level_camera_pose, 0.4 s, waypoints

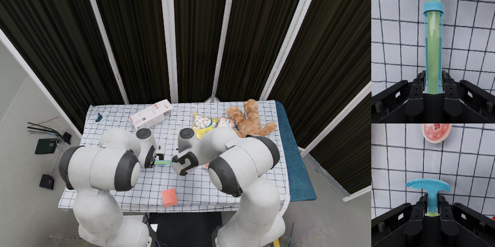R 3 1162 501, 0 100 -1, 1 -1 -100, 17. L -193 1160 500, 0 100 -1, 1 -1 -100, 27. Camera 1211, 0 83 56, 100 0 0
R501791375500600499501499400017 L452790375500600499501499400027

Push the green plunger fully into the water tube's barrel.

R501794376500600500501500400000 L452794375500600500501500400000
